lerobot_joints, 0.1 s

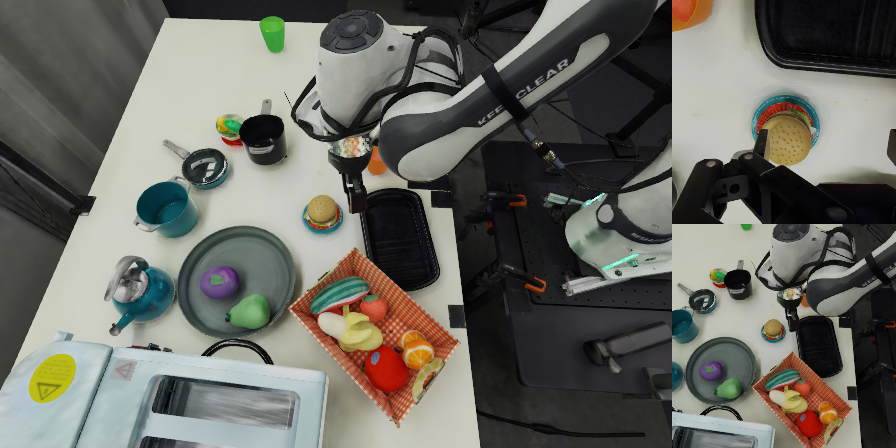R joints -2 14 -1 -127 -3 140 -15, 543 -31 164, -2 -4 -100, -26 97 -3, 87. Camera 551 340 746, 2 -45 -89, -100 -5 0
{"j1.pos": -1.7, "j2.pos": 13.6, "j3.pos": -0.9, "j4.pos": -126.7, "j5.pos": -3.0, "j6.pos": 139.5, "j7.pos": -15.4, "grip.pos": 99}

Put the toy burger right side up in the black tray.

{"j1.pos": -2.9, "j2.pos": 20.6, "j3.pos": -0.4, "j4.pos": -120.6, "j5.pos": -1.4, "j6.pos": 141.5, "j7.pos": -18.3, "grip.pos": 99}
